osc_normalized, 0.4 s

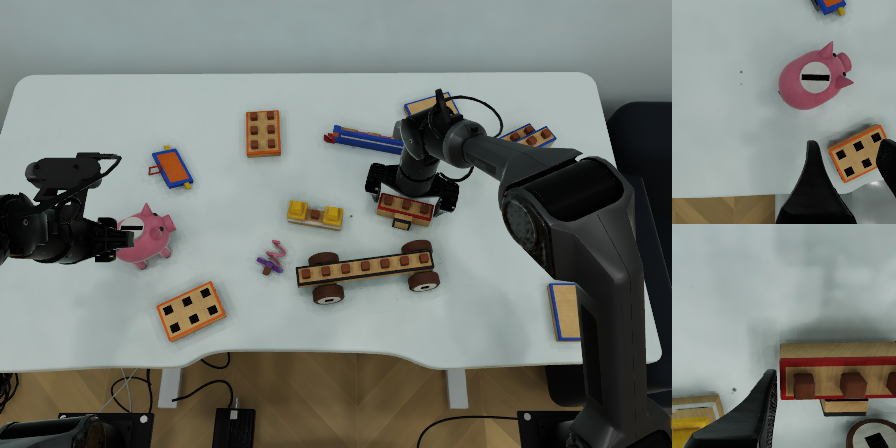R 396 -125 45, 0 0 -100, -26 -97 0, 99. L 259 321 202, 34 0 -94, 0 -100 0, 44. Camera -3 6 854, 40 -1 -92, 0 -100 1

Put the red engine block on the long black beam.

[-0.010, 0.001, -0.013, 0.000, 0.000, 0.000, -0.99, 0.000, 0.000, 0.000, 0.000, 0.000, 0.000, 0.12]
